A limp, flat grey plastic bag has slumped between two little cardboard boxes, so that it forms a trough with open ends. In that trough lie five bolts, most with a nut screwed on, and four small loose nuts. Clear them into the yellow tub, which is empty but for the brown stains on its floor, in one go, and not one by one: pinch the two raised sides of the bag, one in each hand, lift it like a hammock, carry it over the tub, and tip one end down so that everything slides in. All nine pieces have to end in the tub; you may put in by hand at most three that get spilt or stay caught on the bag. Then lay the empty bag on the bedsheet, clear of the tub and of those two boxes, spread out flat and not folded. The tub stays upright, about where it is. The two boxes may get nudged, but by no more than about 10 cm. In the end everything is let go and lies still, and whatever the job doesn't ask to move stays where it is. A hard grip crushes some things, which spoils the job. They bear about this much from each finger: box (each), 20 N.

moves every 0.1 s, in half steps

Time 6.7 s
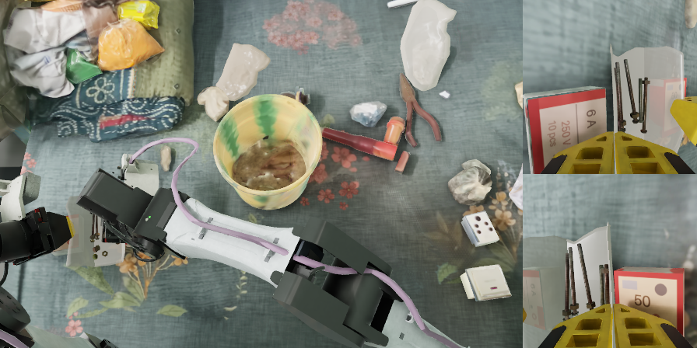C568 R432712314452583528588547509000 L412709311548579537582444511000

R502480496 L495480509
R500480496 L493482511
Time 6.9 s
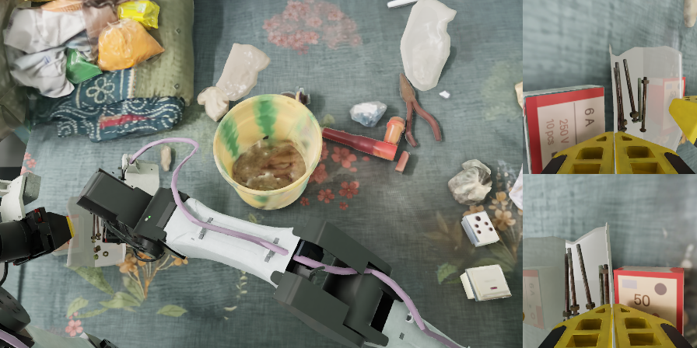C568 R432712314453583528588547509000 L413709311549579537582444511000

R498480496 L493482511505500505500
R498480496 L493482511505500505500
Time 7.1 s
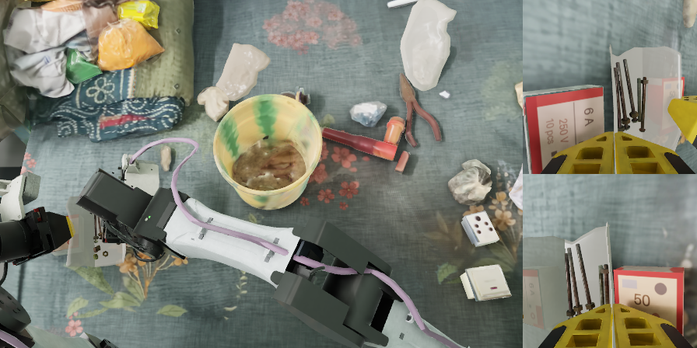C568 R432712314452583528588547509000 L412708311548579537582444511000

R500480496 L493484511504500503500
R500480498 L493490509
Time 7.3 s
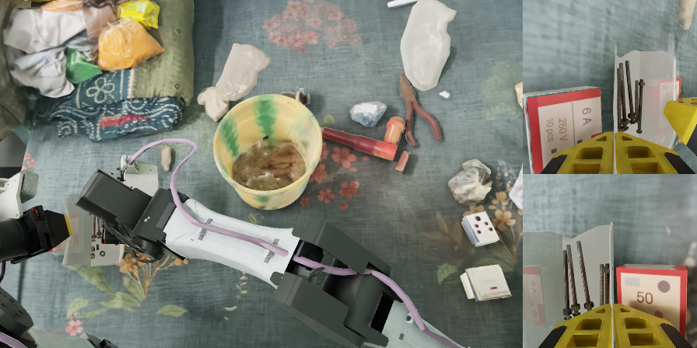C568 R432712314452583528588547509000 L412707311548579538583445511000

R502482500 L495496507
R502482502 L495498507
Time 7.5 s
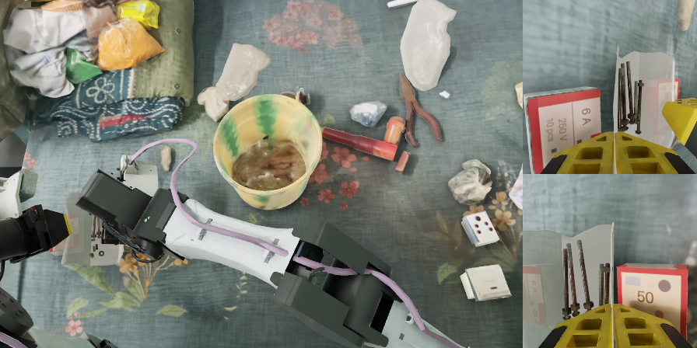C568 R432712314452583527588547509000 L412707311548579538582445511000

R502482502 L495500507
R502486500 L495500505
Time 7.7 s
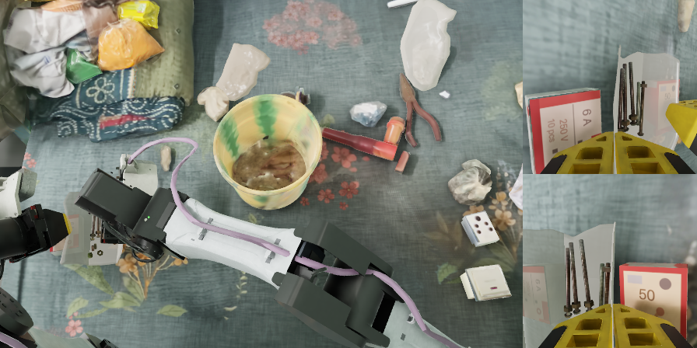C568 R432711314452583528587548509000 L412707311548579538583445511000

R500492500 L497500504
hold
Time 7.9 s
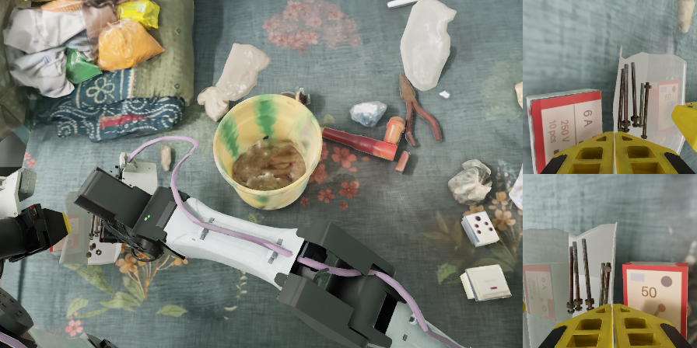C568 R432710314451583528587548509000 L412707311548579538583445511000

hold
hold
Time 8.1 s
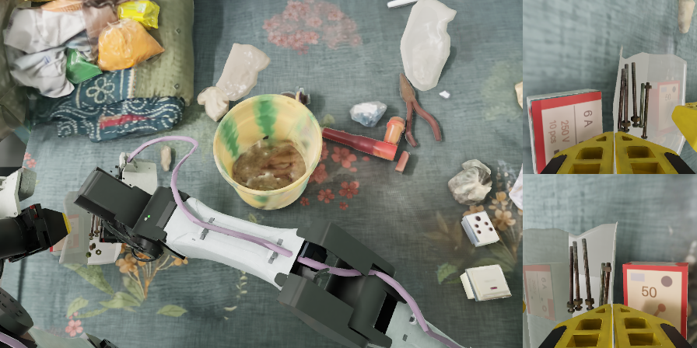C568 R432710313451583528587548509000 L412707312547579539583445511000

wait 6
R504490502 L504488502
R509476505498500500500 L509474505
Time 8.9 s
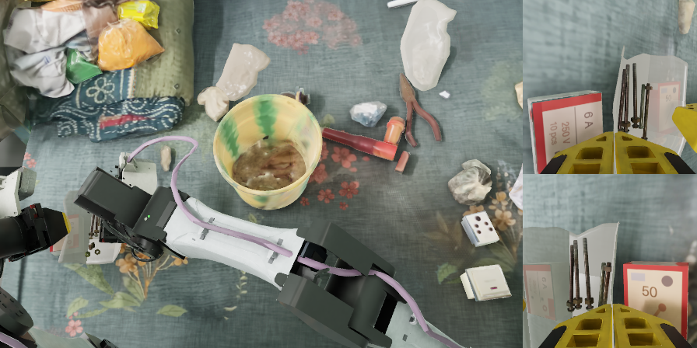C568 R432709313451583528587548509000 L412706312547579539583445510000

R519450508496500500500 L519446508496500500500
R527422509494500499500 L527424509494498499500
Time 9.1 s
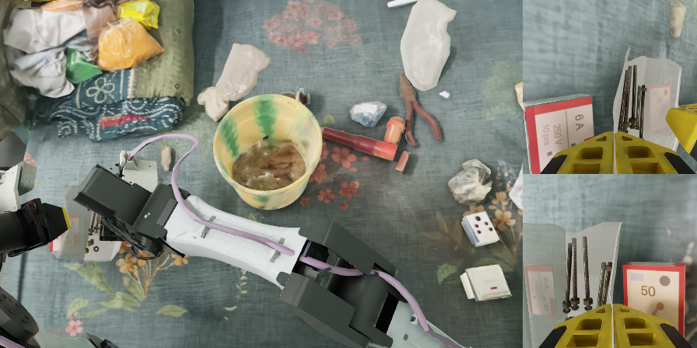C568 R433707314452583527587548509000 L413702313547579539584446509000

R542388513492500499500 L540398511492498497500
R552370514492498499500 L548384510487496495500
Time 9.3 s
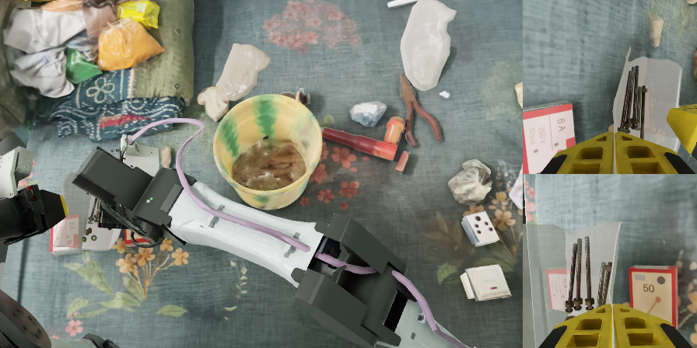C568 R435698317451583527587549507000 L415693316546580540585447508000

R566370512490496497500 L564378510483496494500
R576378511487494494500 L573382507479494492500
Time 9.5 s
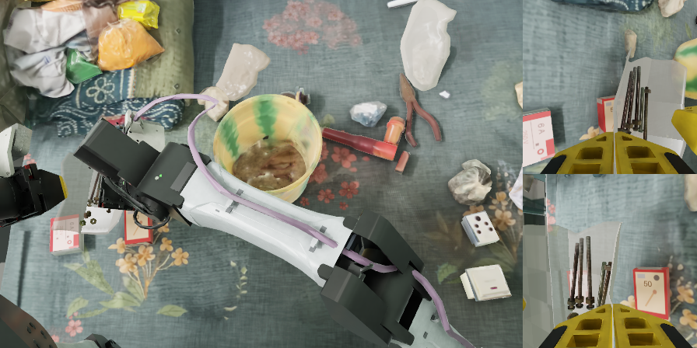C568 R439686320450582527586551505000 L419682320545580540585448506000

R590398511487492492500 L590400507475494491500
R598414514487492492500 L598416510473492491500
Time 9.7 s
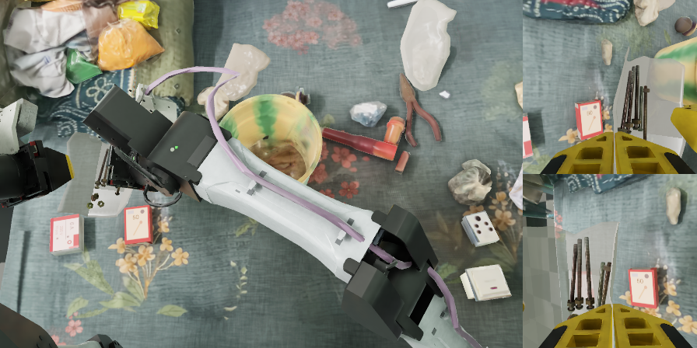C568 R446677324451583526587550503000 L426672323546580539585448506000

R600450512489490493500 L598454510475492491500
R590472513494490497500 L588482511477488493500
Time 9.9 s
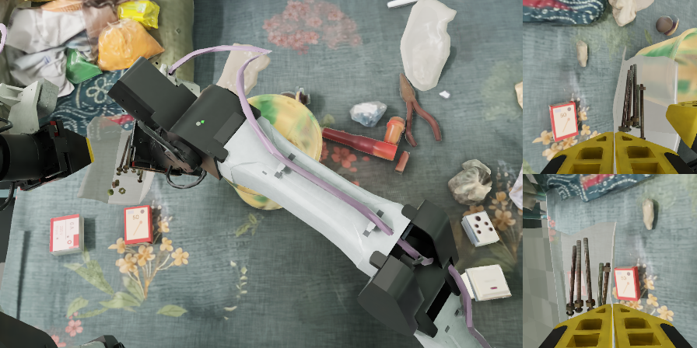C568 R456672327453585524588548500000 L435667325549580535584446506000

R580490514498488498500 L578502513481486496500
R549502508500488500500 L550508510486486500500
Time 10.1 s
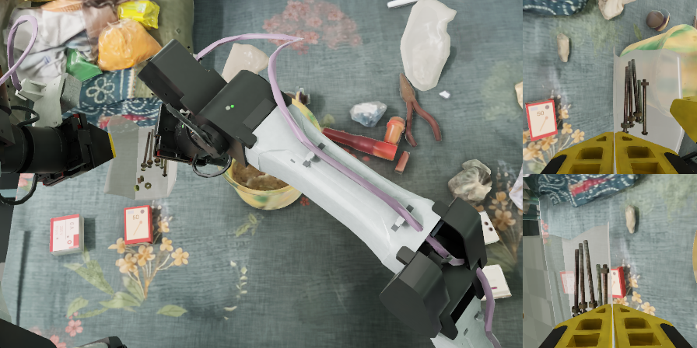C568 R463670329454586523588547500000 L443666327550580532583445509000

R546506515502488502500 L547510518492488503500
R551506520504490503500 L551512524494488503500
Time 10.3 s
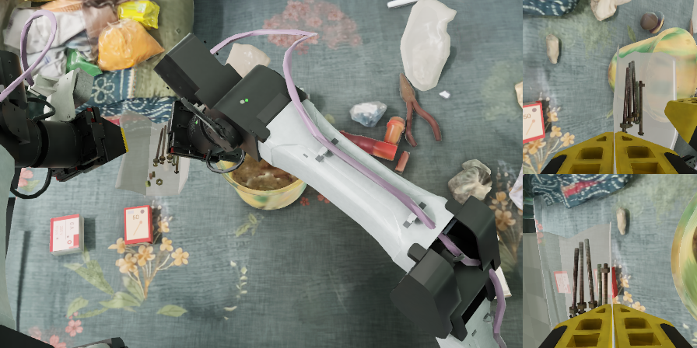C568 R467671329455586522589546501000 L447666328550580532582444510000

R564504528506490503500 L564516532498492504500
R548494526509492507500 L546516527498490504500
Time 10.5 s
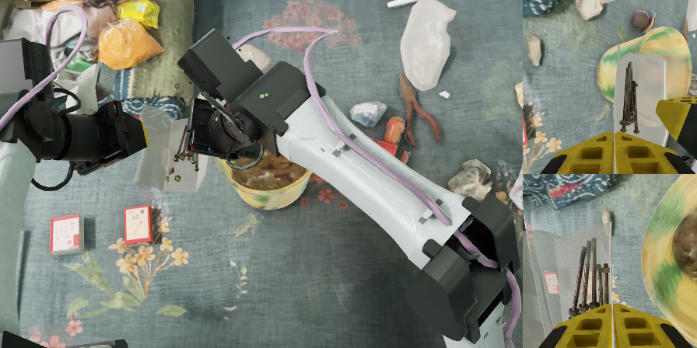C568 R474672332455587522589546500000 L454666330551580532582444509000

R544490529513492508500 L540518531501488506500
R548494530513490508500 L545520535503488508500
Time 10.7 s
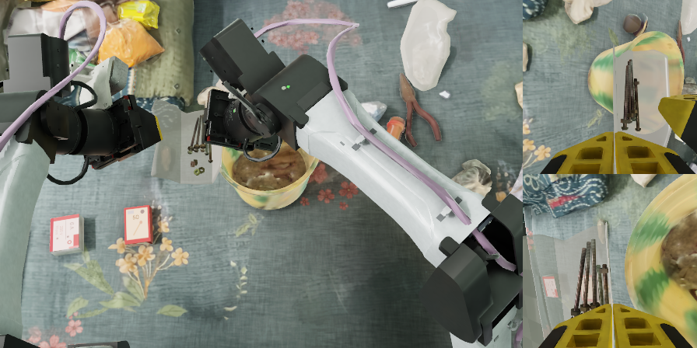C568 R478672334454586523588547501000 L458665332551579534582443509000

R563500535515490504500 L557524541503490510500
R546500529511492505500 L543524535503490508500
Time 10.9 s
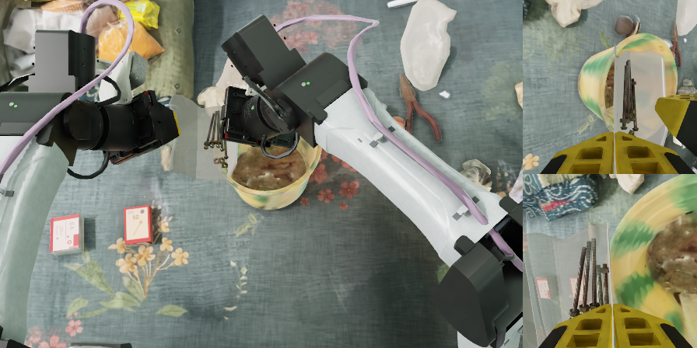C568 R484672336455586524589546502000 L465665334551579535582443507000

R546498531515492506500 L541528541505488507500
R548500532519490508500 L544532545507488509500
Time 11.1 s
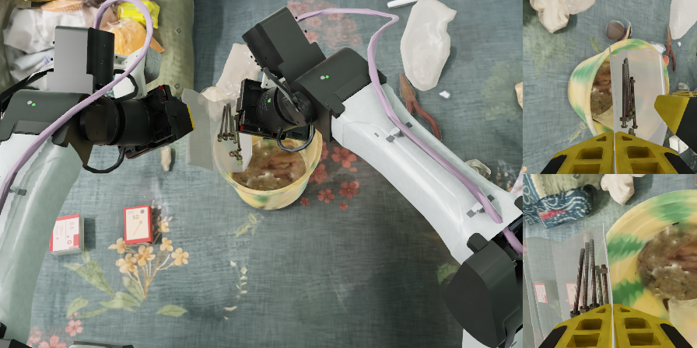C568 R487672338454585526588547502000 L468665335551578536582443506000

R561504535521490506500 L552536548509488511500
R548500532519492506500 L542534543509490509500
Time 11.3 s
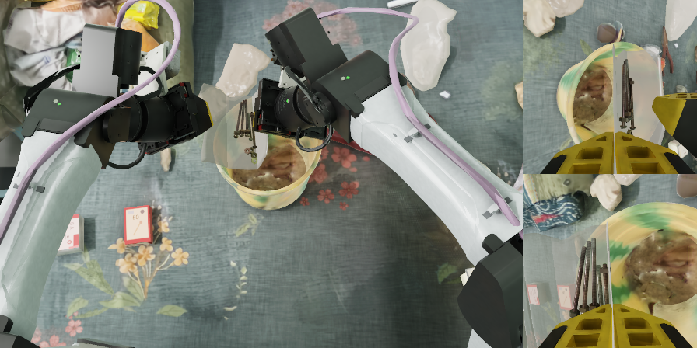C568 R495673341454584528588547504000 L476666338551577538582443504000

R536498532525492507500 L530532545515488508500
R528500529529490507500 L521532542519486510500
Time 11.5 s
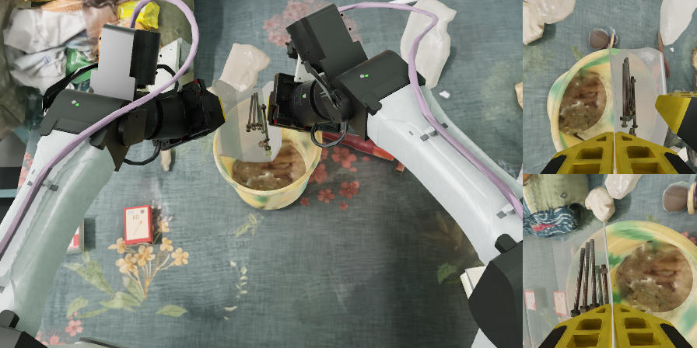C568 R498673343453582532587548506000 L479667340551576541582443503000

R527504525531490504500 L521534538522488511500
R521500526529492505500 L518526536523490509500
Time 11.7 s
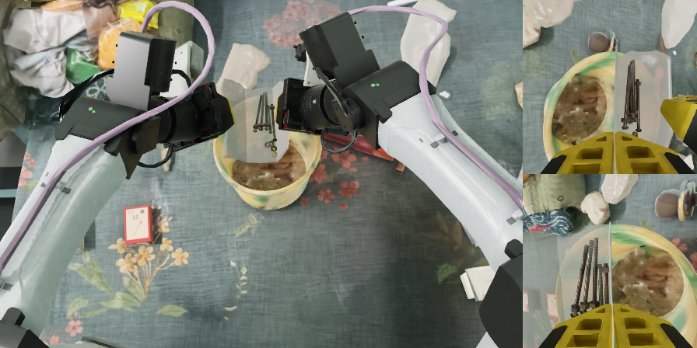C568 R502675343452581535587548509000 L482669341550575544583445501000

R507498525537492508500 L506518534533490508500
R499498522545492509500 L498518531541488509500
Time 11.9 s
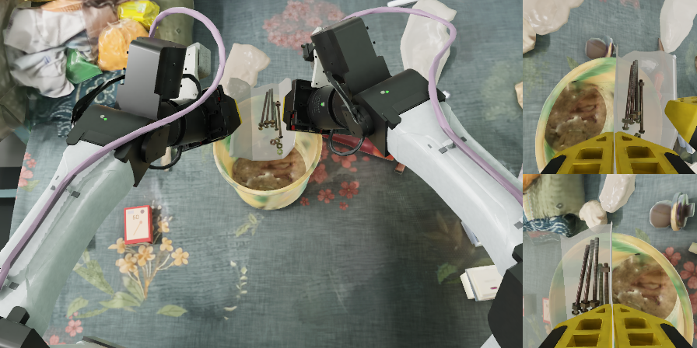C568 R503676344451578540587548513000 L483672341549573548584445498000

R494500519553494508500 L493514523550490510500
R491494521557496507500 L491500525558490509500
